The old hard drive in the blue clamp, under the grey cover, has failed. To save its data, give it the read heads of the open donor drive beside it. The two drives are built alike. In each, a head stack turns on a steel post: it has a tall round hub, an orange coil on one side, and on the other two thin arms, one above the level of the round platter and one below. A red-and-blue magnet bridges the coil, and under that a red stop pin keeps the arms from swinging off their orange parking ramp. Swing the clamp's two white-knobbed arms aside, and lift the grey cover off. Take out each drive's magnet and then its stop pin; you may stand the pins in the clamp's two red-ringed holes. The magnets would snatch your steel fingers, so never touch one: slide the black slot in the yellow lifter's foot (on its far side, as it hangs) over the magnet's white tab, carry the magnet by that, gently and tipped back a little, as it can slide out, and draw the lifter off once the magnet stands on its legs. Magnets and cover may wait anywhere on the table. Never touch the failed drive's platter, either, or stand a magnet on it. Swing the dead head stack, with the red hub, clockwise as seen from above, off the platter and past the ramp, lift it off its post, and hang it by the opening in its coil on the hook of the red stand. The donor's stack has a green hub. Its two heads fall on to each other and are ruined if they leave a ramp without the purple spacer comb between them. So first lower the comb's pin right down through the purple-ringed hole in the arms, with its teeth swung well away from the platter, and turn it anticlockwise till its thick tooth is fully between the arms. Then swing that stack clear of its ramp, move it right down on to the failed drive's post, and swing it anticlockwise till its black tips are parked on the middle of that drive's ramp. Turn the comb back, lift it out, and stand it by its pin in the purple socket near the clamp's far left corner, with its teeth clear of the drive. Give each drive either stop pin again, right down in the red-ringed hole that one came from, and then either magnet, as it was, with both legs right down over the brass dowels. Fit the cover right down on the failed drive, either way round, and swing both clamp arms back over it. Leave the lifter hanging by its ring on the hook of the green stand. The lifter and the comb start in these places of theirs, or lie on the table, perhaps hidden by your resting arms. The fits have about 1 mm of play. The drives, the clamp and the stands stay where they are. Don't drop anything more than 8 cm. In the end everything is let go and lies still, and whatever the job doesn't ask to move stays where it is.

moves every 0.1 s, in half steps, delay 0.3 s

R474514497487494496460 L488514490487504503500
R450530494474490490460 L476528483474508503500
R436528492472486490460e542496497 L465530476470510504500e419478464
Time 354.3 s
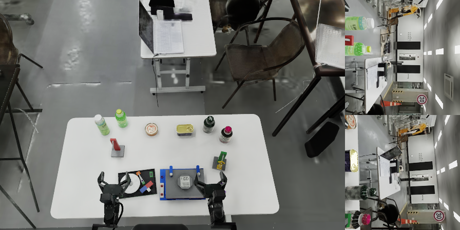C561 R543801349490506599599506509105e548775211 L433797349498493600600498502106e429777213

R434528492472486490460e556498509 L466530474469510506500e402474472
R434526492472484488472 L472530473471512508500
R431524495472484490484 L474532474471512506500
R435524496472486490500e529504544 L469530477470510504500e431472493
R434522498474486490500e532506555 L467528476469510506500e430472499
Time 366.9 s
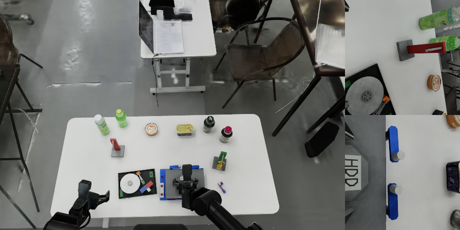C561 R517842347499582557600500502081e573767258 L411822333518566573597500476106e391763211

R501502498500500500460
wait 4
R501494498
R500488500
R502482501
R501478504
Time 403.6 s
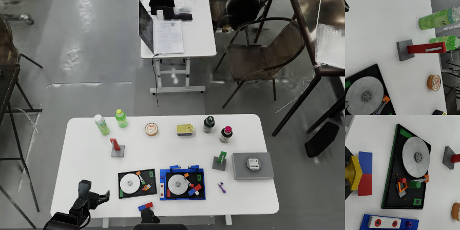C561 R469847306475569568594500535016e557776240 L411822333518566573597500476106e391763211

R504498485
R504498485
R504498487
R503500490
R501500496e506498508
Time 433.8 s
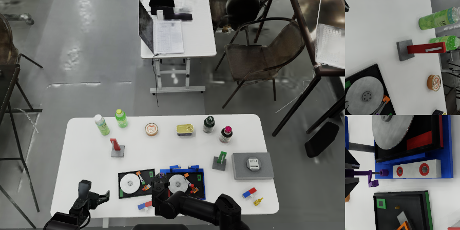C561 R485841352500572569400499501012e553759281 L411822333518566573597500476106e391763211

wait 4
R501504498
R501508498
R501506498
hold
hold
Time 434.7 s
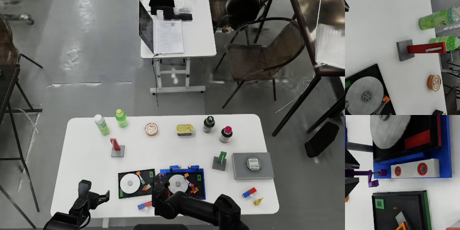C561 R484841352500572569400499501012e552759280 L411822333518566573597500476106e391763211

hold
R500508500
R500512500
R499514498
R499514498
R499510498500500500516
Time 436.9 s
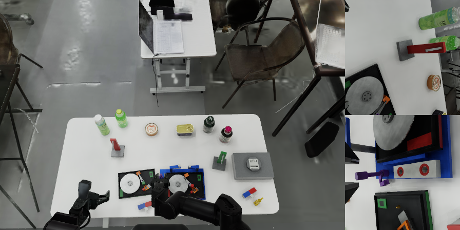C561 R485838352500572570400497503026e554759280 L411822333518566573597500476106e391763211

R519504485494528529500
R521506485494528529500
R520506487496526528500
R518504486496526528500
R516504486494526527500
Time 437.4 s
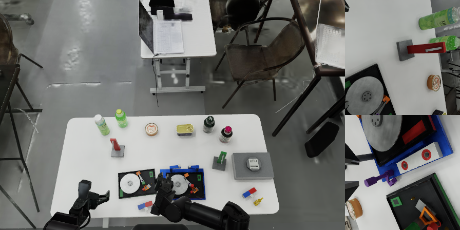C561 R489837350498573568407474526023e559763274 L411822333518566573597500476106e391763211

R514504487494528529500
R521504485496528530500
R528504483496526528500
R528506481494526527500
R523504486496528528500
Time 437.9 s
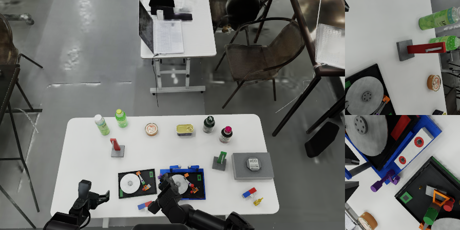C561 R493837349495574567426453547023e562767266 L411822333518566573597500476106e391763211

R518504486496528528500
R516504486494526529500
R516502488496526530500
R520500489496526528500
R519504485494526527500
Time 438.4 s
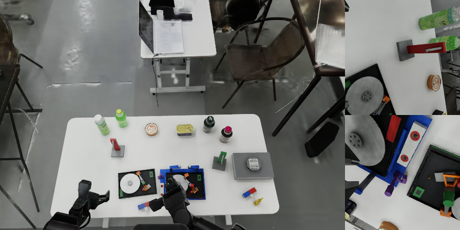C561 R499837346492575566453439564023e564771257 L411822333518566573597500476106e391763211

R518502486496528530500
R518502486496528530500
R518502486496526530500
R518500488496526528500
R520500489496528528500
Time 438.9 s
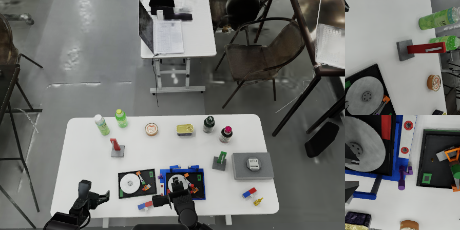C561 R504837344489574566486433573023e564773248 L411822333518566573597500476106e391763211

R516500488496528530500
R518502486496528530500
R518502488496526528500
R517502490496526528500e496502470
R517500490496526530500e498502470
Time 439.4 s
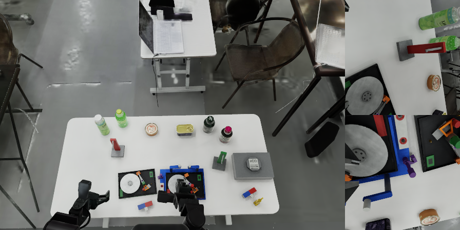C561 R509837342486572568521436573023e563775238 L411822333518566573597500476106e391763211

R522498490496526528500
R524502488496528528500
R525506486496528530500
R522506488498528530500e497498468
R519504491498528529500e501498475
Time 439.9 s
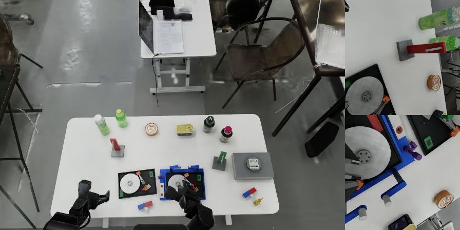C561 R514837340484571569553447566023e560776230 L411822333518566573597500476106e391763211

R519500493497524526500
R517500492496526528500
R519502493498528529500
R519504491498528529500e500496479
R519504491497524526500e513496485
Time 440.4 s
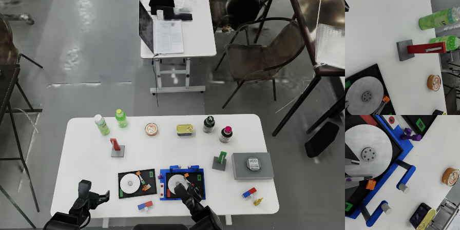C561 R519839337483568571579466552023e558776222 L411822333518566573597500476106e391763211

R521502493498520520500
R516500496499518518500
R512502493499516518500e511496491
R516502494499518518500e521496493
R519506493498516516500
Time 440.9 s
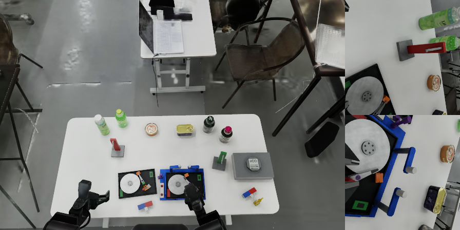C561 R523840335483566573593487533023e555776217 L411822333518566573597500476106e391763211

R507504496499508510500
R502502499e506498500
R500500500
hold
hold
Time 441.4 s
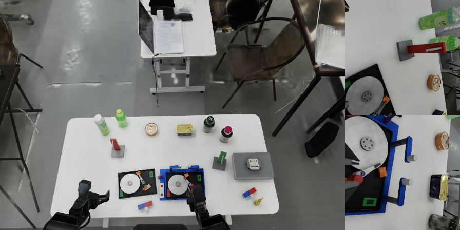C561 R525840334483565575598500522023e556775215 L411822333518566573597500476106e391763211

hold
R500510500
R500522500
R501524498
R498518499e529498516
R498514499e534496520
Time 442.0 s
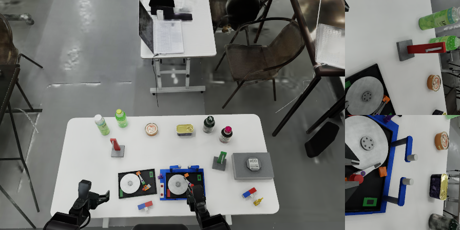C561 R525842334483564575598500522023e557775216 L411822333518566573597500476106e391763211

R504516501
R500514500
R500514500
R498514501e518498516
R498508501e522498517
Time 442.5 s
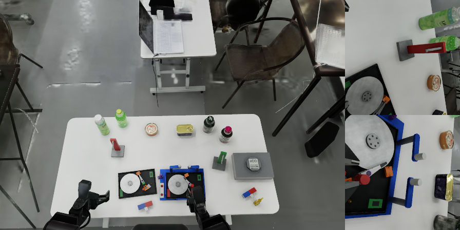C561 R526846334483564575598500522023e561775219 L411822333518566573597500476106e391763211

hold
hold
hold
hold
hold
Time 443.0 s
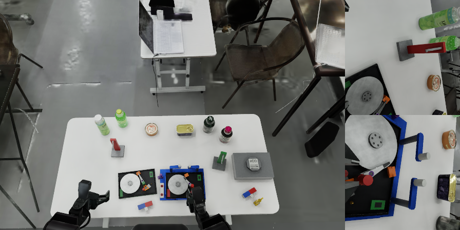C561 R525848334483564575597500522023e563775221 L411822333518566573597500476106e391763211

hold
R500500500498502499478
R500500500498502499478
R498498501500500500488
R500498500500500500491
R500498500500500500491
R500498500500500500491
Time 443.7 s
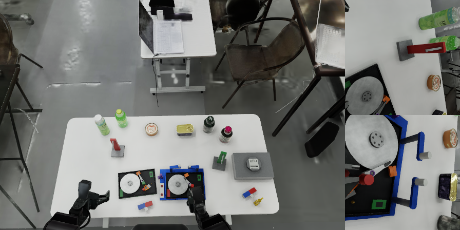C561 R525849334484565574598499522011e563775221 L411822333518566573597500476106e391763211

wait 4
R499494496
R500490492
R500486492
R500486492
R502478494e525492501
R505468497e529492502
R475468501
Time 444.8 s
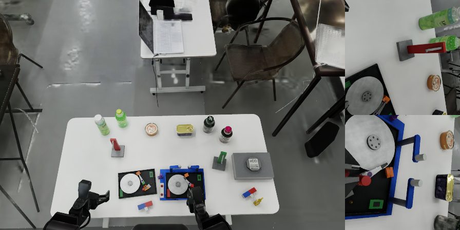C561 R525845333483565575598500522011e564774220 L411822333518566573597500476106e391763211

R445472503
R429476503
R429480503
R426490498
R433496495e482506520
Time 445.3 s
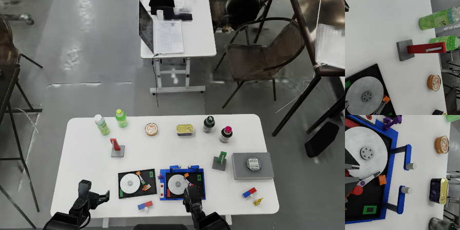C561 R519838333484565574598499521011e565774220 L411822333518566573597500476106e391763211

R433506494e484506527
R435510496
R435512494
R461508497
R473512499e502502523
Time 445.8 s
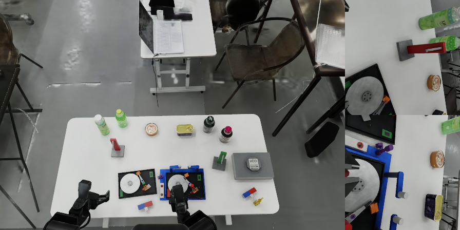C561 R502836333484565575598499521011e558776224 L411822333518566573597500476106e391763211

R473516499e506500529
R473518499
R478516498
R482512497
R484510498e505500520
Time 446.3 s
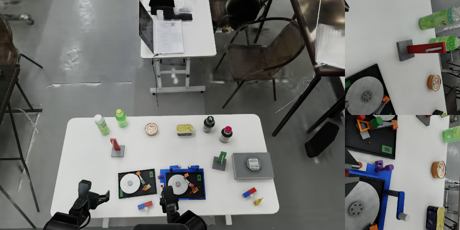C561 R492839332484565574598500521011e555777229 L411822333518566573597500476106e391763211

R486510498e511498526
R489510501
R490510499
R490510497
R496506499e504498514
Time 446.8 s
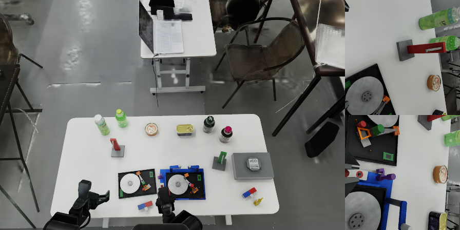C561 R488841332484565574598500521011e554777232 L411822333518566573597500476106e391763211

R500504500e509498513
R504504501
R502504499
R503506497
R502506499
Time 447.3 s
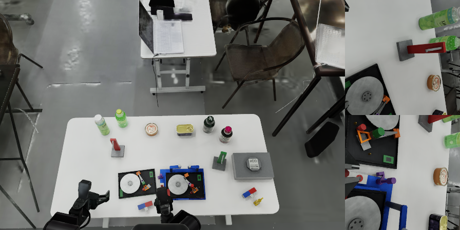C561 R486842332483565574598500522011e554777235 L411822333518566573597500476106e391763211

R502504499
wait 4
R500506500
R500512500
R501516498
R498514499e508498517
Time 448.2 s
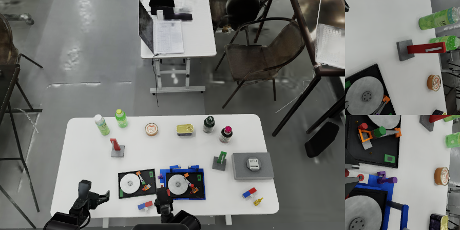C561 R486842332484565574598499522011e554777235 L411822333518566573597500476106e391763211

R498512499e511498520
R501506502
hold
R500504500
R502508501
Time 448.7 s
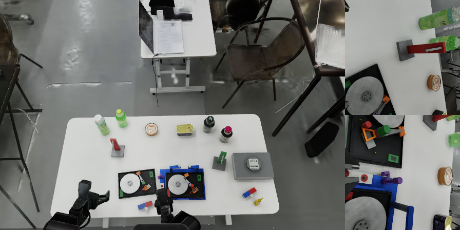C561 R486846331484565574598500522011e555777237 L411822333518566573597500476106e391763211

R500506500e506498514
Re506498514
hold
hold
hold
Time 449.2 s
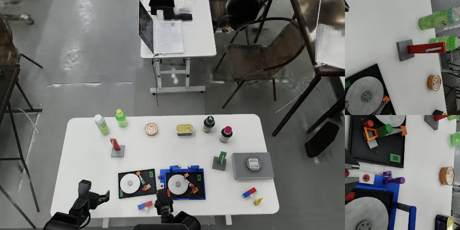C561 R486847331484565574598500521011e555777238 L411822333518566573597500476106e391763211

R499506502
R499510502
R499510502
R499510502
R499506502501500498514e504498514
R498502499501500498508e507498512
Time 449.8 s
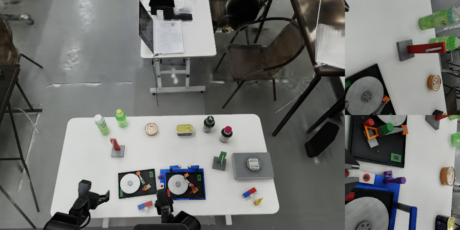C561 R486848331484565574598500522011e556777239 L411822333518566573597500476106e391763211

R499498502502498499506
hold
hold
hold
hold
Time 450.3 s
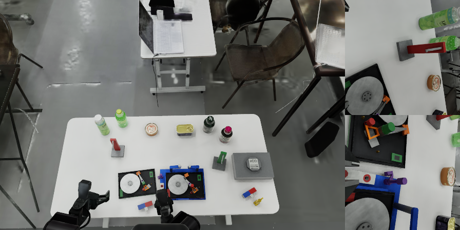C561 R486849331484565575598499522018e556776241 L411822333518566573597500476106e391763211

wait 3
R500482500 L530504502500502500460
R500462500 L561508505499504502460
R498450501 L579508506500506500460
R500466500 L553502505501504498460
R521482498 L553504505501504498460
R545490494 L562508507500504500472
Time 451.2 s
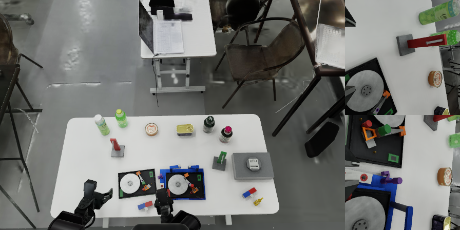C561 R486844331484565575597498522018e558776241 L418824333518567572597501475072e393765213

R559490496e554486494 L579508506498504499487
R538494496e536490498 L553502505
R536490498 L554500507501504498500
R543486496 L562506507
R557488495 L579510506500506500500
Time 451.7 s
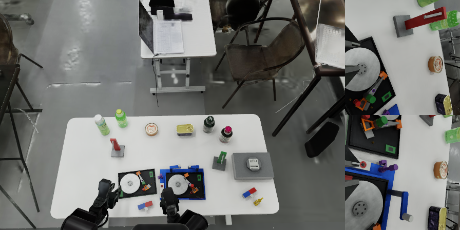C561 R494840331484565575598498522018e566774239 L432826334520567571596500472026e398769216

R538494496 L553506503
R536492498 L551506504
R545488496 L560508507498502499500
R559486496 L579510506499506498500
R537492496 L550504506
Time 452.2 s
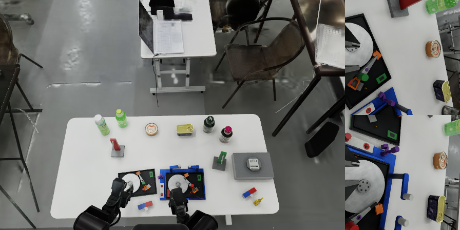C561 R504838330484565575597498522018e575771237 L446827335522567571595501469026e403772220

R537492496 L551506504
R543488496 L563508505498502501500
R559488498 L580508504498506499500
R536492498 L552502506
R537492496 L550506506
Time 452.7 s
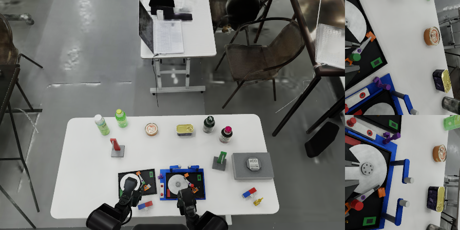C561 R515836329484565575597499522018e583767235 L460829336524568569594501467026e410776224

R543488494 L562508507500502500500e520508531
R559486496 L580508504498506499500e522508540
R538492496 L548504505
R537492496e518484482 L550504506
R543490496e522480481 L563508505500504500500
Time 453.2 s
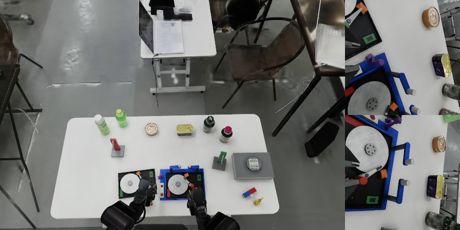C561 R527833329484565575598499522018e591761232 L476831337526569568593500464026e417778230

R559488496 L582506504499506498500e531504538
R538492496 L551504504e509500534
R537492496 L550502508500504500500
R543488494 L560508507
R557486495 L577506505500506500500
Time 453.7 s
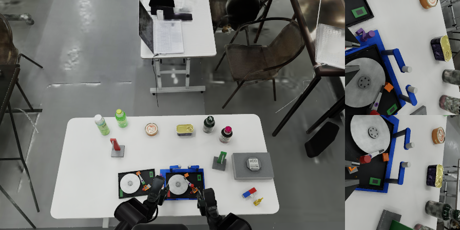C561 R538831328484565575598498522018e598756229 L490833338528569566592500461026e424779237

R537492496 L551504502e513498535
R535492495 L550504506e511496541
R543490496 L557508510501504502500
R553488496 L574506504
R538494496 L551502504
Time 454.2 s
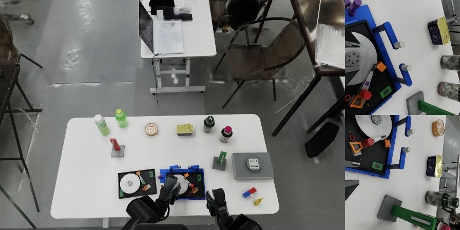C561 R548829327484565575598498522018e604749228 L504835339530570565591499459026e430779244

R532496497 L541504503500504500500e512492537
R530496496 L536504504e507490541
R530494496 L533502507
R524496496 L530502504499502502500
R518498497 L527502501e509492527
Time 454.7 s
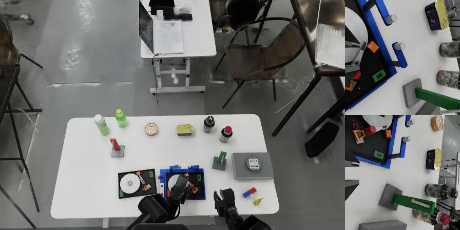C561 R557827327484564575597499522018e608743227 L517836340532570564590499457026e436778251

R515498498 L520502504e500490531
R513498497 L513502506
R513498499 L513502504
R513498499 L516500501500502500500
R513498499 L518500501e499490525
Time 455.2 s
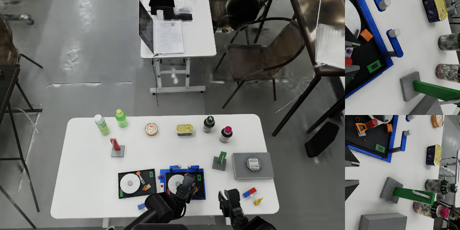C561 R562826326484564575597498522018e610739227 L523837341532570564590500456026e439776258

R509500498 L512500501e492490527
R504500499 L501500504
hold
hold
hold
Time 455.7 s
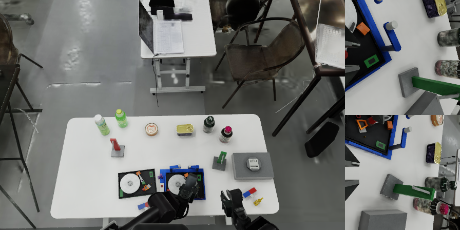C561 R564825326484564575597498522018e611737227 L526837341532570564589500455026e439775262

hold
L498514501
L497524503
L500524500
L504518499e499494516
L504516499e496492520
L497514503
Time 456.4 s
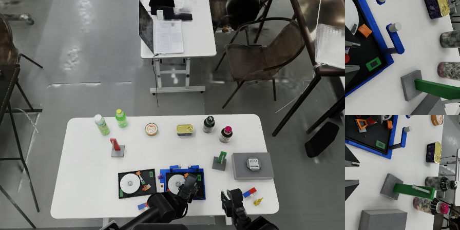C561 R565825326484565575598498522018e611737227 L525841341532570564589500455026e439774262

L499514502
L502514499
L504514499
L504510499e498494514
L502504499500500500474e496494513
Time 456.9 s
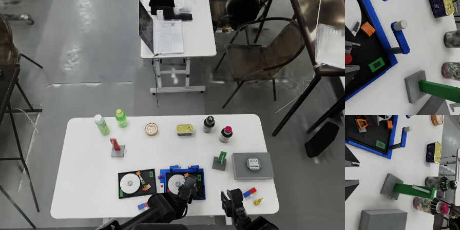C561 R565825326484565575598499522018e611737227 L525845341532570564589501455026e440773265

L499498502502502501474
L500500500500502500485
L500500500500500500485
L500500500500500500485
hold
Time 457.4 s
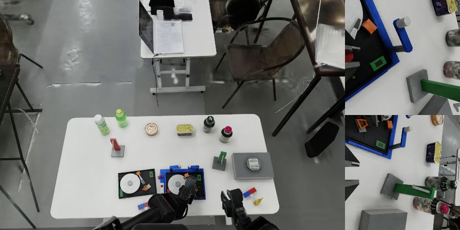C561 R565825326484565575598499522018e611737227 L526846341532570564589500455016e440773266

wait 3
L500498500500506500490
L499498502500512500490
L499498504502522501490
L499498504502530501490
L497498503501534502490
L497498503501534502490
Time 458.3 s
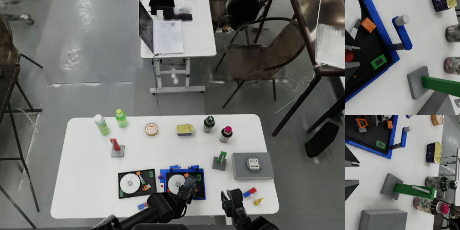C561 R565825326484565575598499522018e611737227 L526846341537570561586500449016e438772268

L499500504501532502490
L497500503501532502490
L498500501499532502490e483474539
L497500503500532500490e487472538
L499500504502530501490
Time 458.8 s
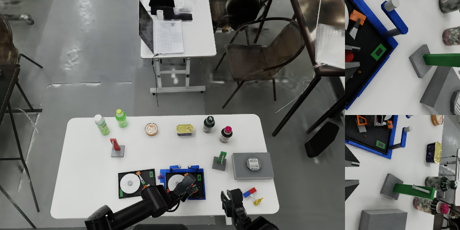C561 R565825326484565575598499522018e611737227 L526846341553570548567500426016e432768275

L499500502501524502490
L500492500499512502490
L500484500
L500478500
L502478501
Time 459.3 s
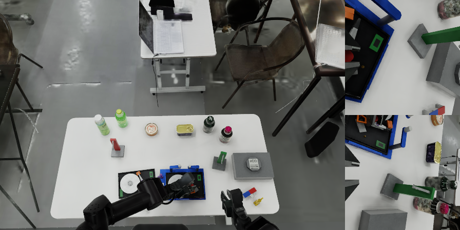C561 R565825326484565575598499522018e611737227 L527846341562570534548500412016e429763281

L502478501
L502478501
L501468502
L501460502
L480462505500490485490
